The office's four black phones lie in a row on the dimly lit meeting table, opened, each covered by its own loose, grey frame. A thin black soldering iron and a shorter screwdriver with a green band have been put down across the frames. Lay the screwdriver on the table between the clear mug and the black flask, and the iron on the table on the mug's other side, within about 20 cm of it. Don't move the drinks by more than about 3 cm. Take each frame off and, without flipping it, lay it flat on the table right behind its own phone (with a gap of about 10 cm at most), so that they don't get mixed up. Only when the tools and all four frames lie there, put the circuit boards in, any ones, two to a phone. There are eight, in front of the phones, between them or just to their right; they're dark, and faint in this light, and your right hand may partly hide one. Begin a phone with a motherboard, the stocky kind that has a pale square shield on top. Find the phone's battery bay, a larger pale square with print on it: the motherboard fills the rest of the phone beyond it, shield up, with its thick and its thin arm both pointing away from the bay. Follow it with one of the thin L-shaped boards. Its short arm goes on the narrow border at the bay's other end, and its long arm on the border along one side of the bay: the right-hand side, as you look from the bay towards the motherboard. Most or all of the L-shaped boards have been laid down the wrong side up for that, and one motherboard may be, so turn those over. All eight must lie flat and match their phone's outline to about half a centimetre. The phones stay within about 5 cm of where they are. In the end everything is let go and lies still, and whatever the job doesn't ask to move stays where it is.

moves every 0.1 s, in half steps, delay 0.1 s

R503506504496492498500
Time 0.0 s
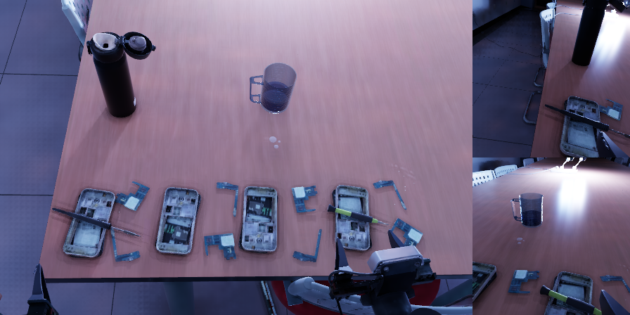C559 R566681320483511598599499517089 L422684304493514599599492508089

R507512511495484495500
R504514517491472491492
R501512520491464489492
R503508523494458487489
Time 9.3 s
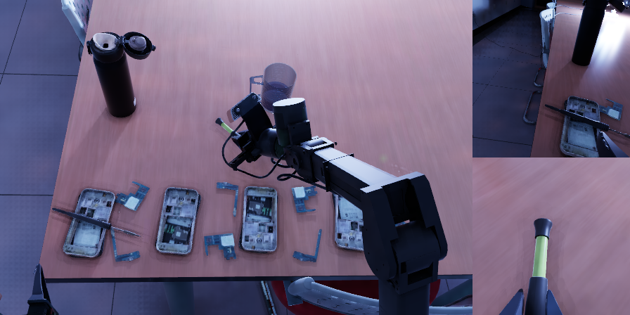C559 R512709388445563554571502570014 L422684304493514599599492508089

R464500544502516498490
R472502547502518498490
R468500558502520500490
R461500570504524501490
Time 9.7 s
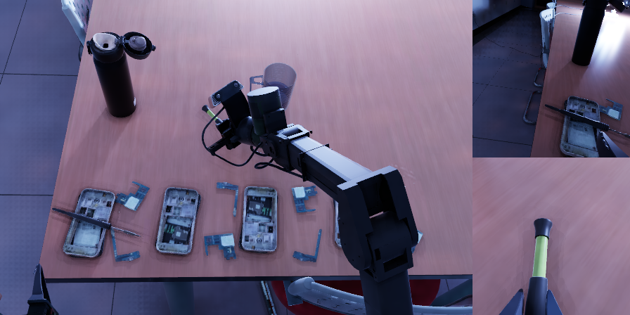C559 R503710397449564558577502564014 L422684304493514599599492508089

R470502543502516500490
R473504541502516498490
R473502551504518499490
R482502548504518499490
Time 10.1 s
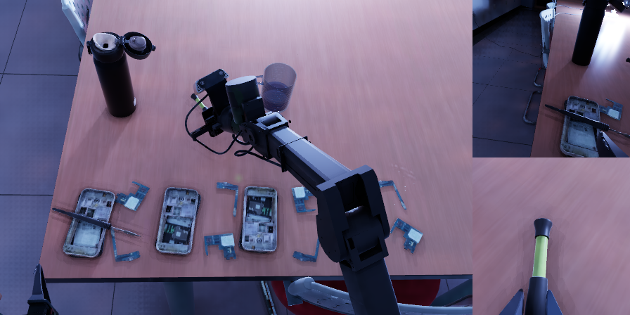C559 R496711405454564561581502559014 L422684304493514599599492508089

R484506534502516498490
R484506532504514501490
R490502527504512501490
R495506524504510499490
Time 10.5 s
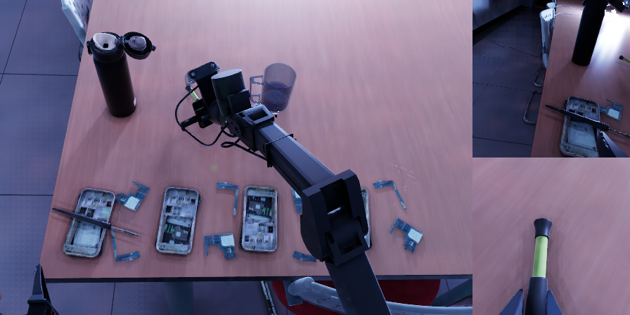C559 R492712410458564564584502554014 L422684304493514599599492508089

R497506524504510499490
R495506522506510499490
R498504516504508501490
R500502512504508501490
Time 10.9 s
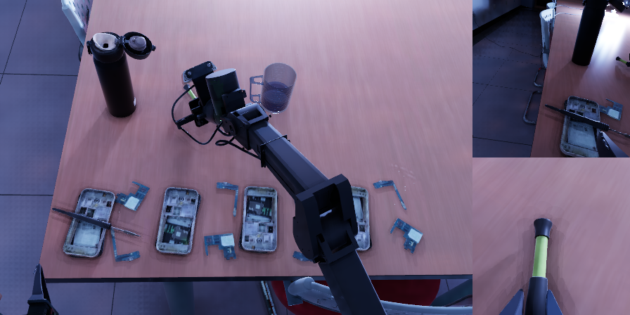C559 R490715413459565564585502552014 L422684304493514599599492508089

R502504512506508501490
R504508513506506501490
R504506513506506501490
R505508511504506499490
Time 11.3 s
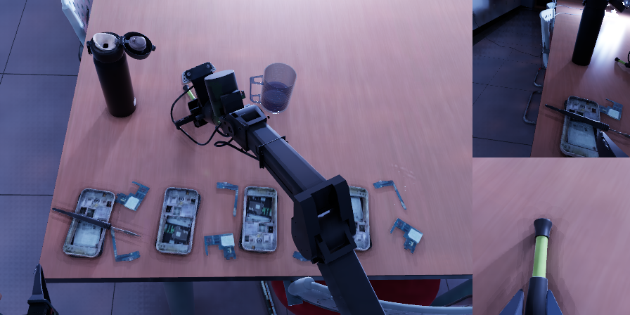C559 R490716413459564565586502552014 L422684304493514599599492508089

R505510511504506499490
R505510509504506499490
R507510507502506498490
R507508507502506498514
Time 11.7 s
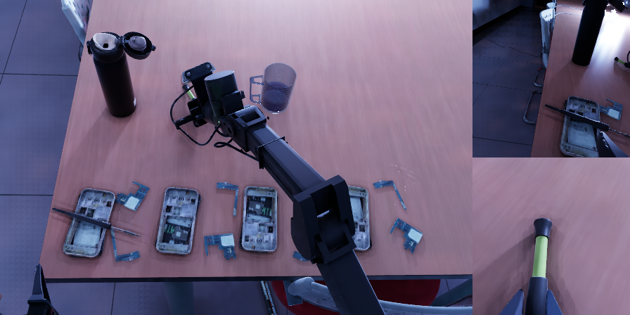C559 R489716414459563566586502552014 L422684304493514599599492508089

R507508505502506498514
R507508507502506498512
R505500509504506499500
R507500509504506499500
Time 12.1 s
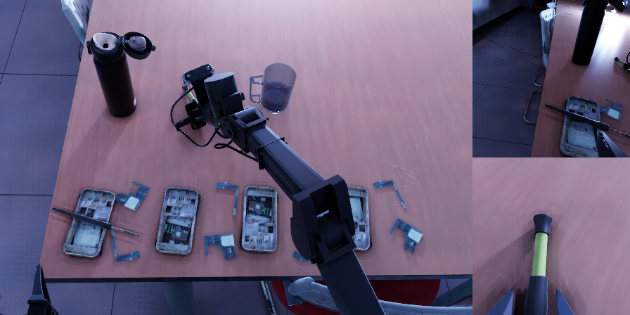C559 R490717413459564565586502551027 L422684304493514599599492508089

R505500509504506499500
R501500506
hold
hold
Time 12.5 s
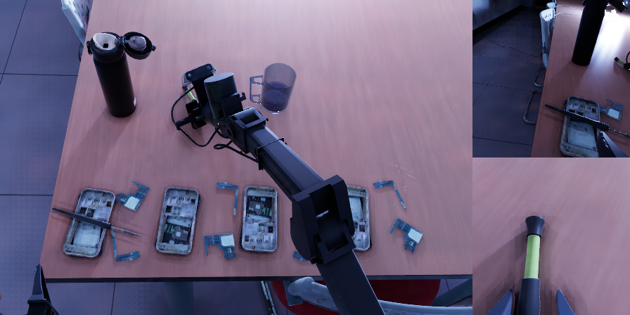C559 R490717414462563567587500549027 L422684304493514599599492508089

hold
hold
R500488500
R500474498
R505460491
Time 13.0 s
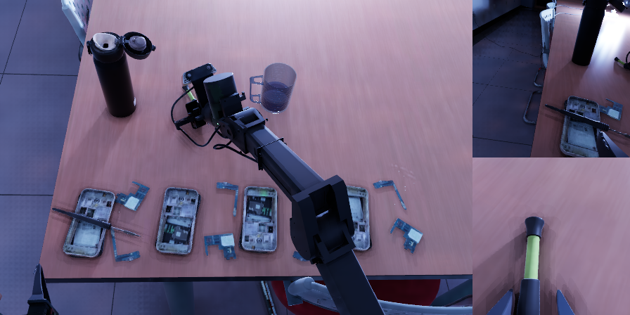C559 R490717414462563567587500549027 L422684304493514599599492508089

R510448483
R502442466502494502500
R492448453504490502500
R474462438504484502500
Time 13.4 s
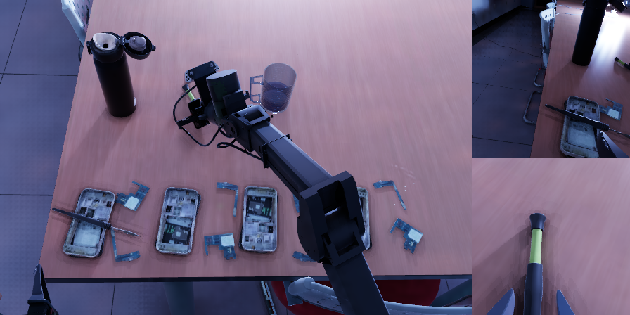C559 R492711409462565566587500550027 L422684304493514599599492508089

R458470432504478502500
R456474436504478502500
R458476436504478502500
R458478436504478502500
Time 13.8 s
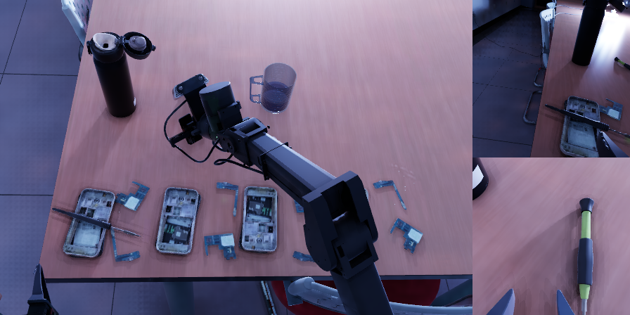C559 R486709397455565561581501559027 L422684304493514599599492508089

R454478434504476502500
R467480457504482502500
R469482456504482502500
R464484447504480502500
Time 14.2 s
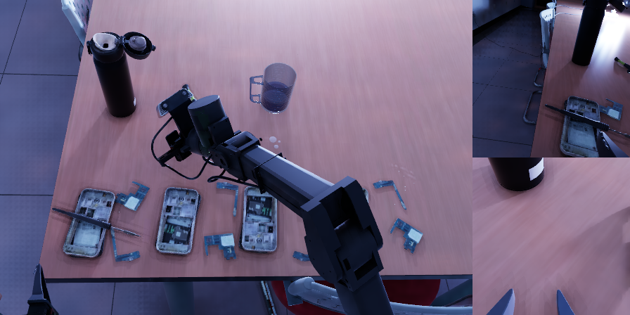C559 R479708386448565556574501568027 L422684304493514599599492508089

R460484436504478502500
R464482453503482504500
R466482453504482502505
R466484447504480502505
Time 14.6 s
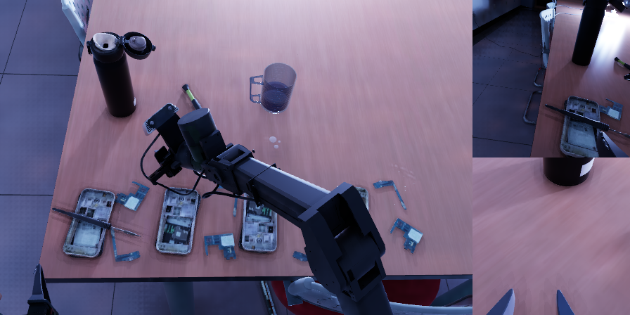C559 R473707376442564550566501575028 L422684304493514599599492508089

R460484436502478502500
R464484451502482502500
R468484452502482502500
R467486443502480502500
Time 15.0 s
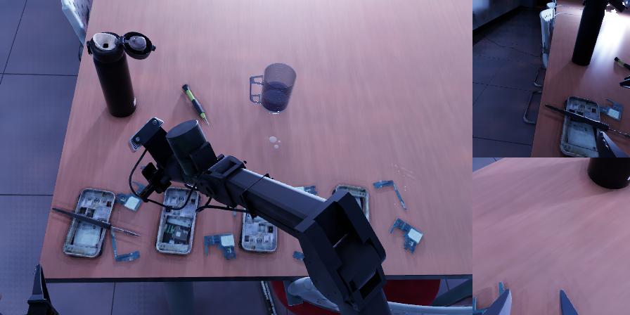C559 R467707366437564544558501582031 L422684304493514599599492508089

R460486434502478502500
R466484451504482502500
R468484452504482502500
R467486445502480502500
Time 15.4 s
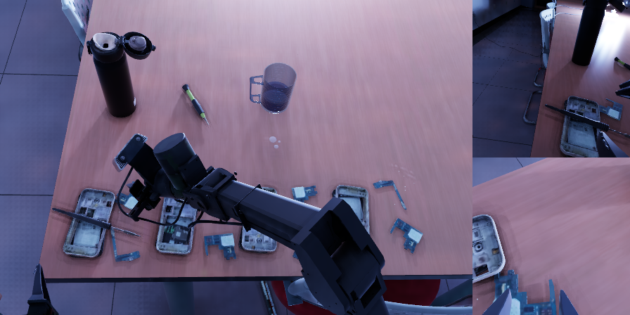C559 R461707357433564537549501587031 L422684304493514599599492508089

R460486434502478502500
R466486447501482504500
R472488454501484504500
R475488458502484502500
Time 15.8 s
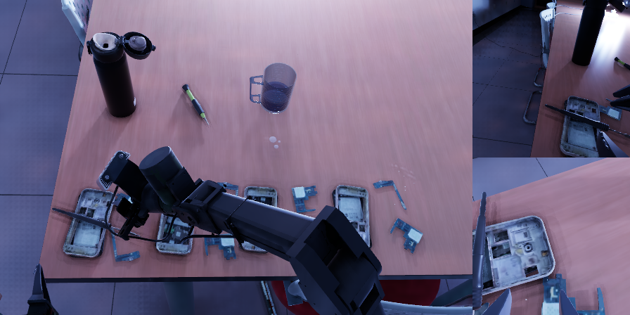C559 R455706347429564530540502592031 L422684304493514599599492508089

R473486456502484502500
R472486452500482502500
R482488465500488502500
R489490476500490502500
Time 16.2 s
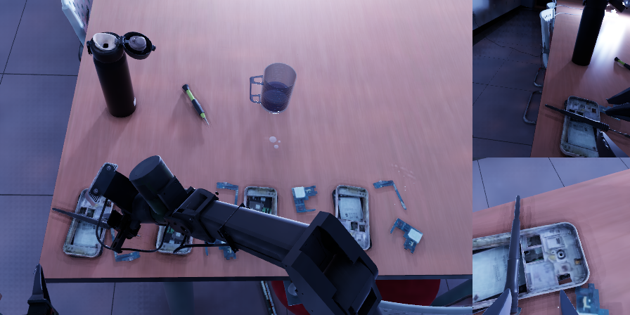C559 R451706340427564524533502594031 L422684304493514599599492508089

R488488480502492502500
R489488478502490502500
R489488478502492502500
R490488481500492502500
